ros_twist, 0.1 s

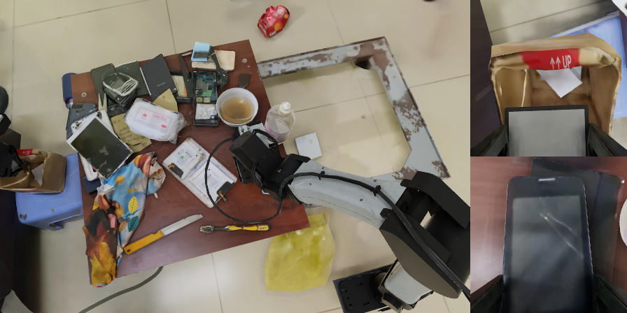R 375 -102 27, 53 4 -85, 8 -100 0, 61. L 467 452 117, 15 2 -99, -26 -96 -6, 54. Camera 146 12 768, 31 -9 -95, -25 -97 1

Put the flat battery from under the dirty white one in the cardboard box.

right_twist: {linear: {x: 0.000, y: 0.000, z: 0.000}, angular: {x: 0.00, y: 0.00, z: 0.00}}
right_gripper: {position: 0.043}
left_twist: {linear: {x: 0.000, y: 0.000, z: 0.000}, angular: {x: 0.00, y: 0.00, z: 0.00}}
left_gripper: {position: 0.039}
